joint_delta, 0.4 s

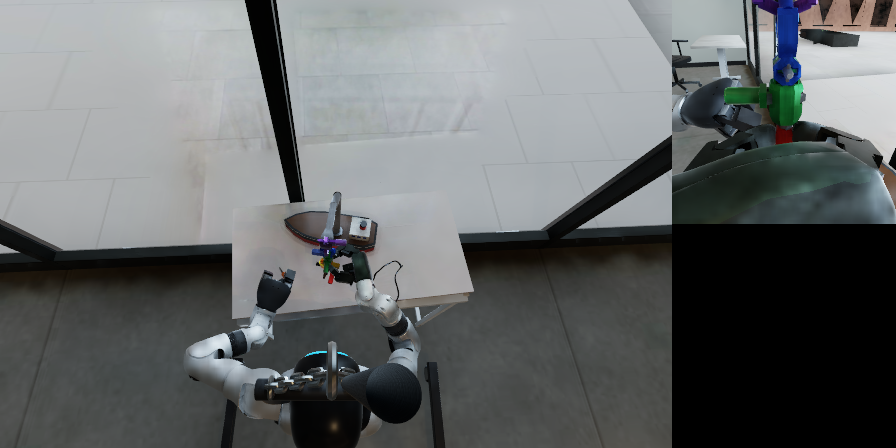R joints -36 -24 13 -33 52 72 -45, 319 -6 228, 25 96 -12, 97 -25 2, 12, tips -28 77 130, -23 90 127, -57 44 58. L joints -35 66 -78 -23 35 52 47, 303 129 127, 61 -20 -77, 54 -61 58, 10, tips 21 70 119, 21 83 123, 50 34 46. Camera 26 -8 1100, 42 -2 -91, -2 -100 1

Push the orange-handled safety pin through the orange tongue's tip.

R500500500500500500500488t500500500i500500500 L581509570444453412693490t500500500i500500500
